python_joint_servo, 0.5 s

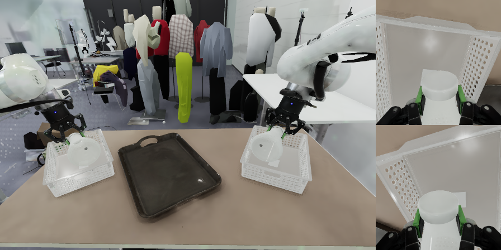R joints -3 15 4 -109 17 124 29, 621 -352 98, 4 25 -97, -59 -78 -22, 48. L joints 2 11 6 -113 -19 125 -23, 602 444 95, 6 -24 -97, 67 -71 22, 48. Camera -7 -37 487, 88 4 -47, 3 -100 -4
right.servo_j([-0.047, 0.254, 0.067, -1.898, 0.295, 2.166, 0.505])
right.gripper.move(0.048)
left.servo_j([0.034, 0.195, 0.110, -1.968, -0.326, 2.178, -0.396])
left.gripper.move(0.048)

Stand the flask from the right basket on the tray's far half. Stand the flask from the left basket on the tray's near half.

right.servo_j([-0.050, 0.101, 0.143, -2.049, 0.497, 2.341, 0.186])
right.gripper.move(0.007)
left.servo_j([0.027, -0.023, 0.063, -2.189, -0.510, 2.348, -0.061])
left.gripper.move(0.008)
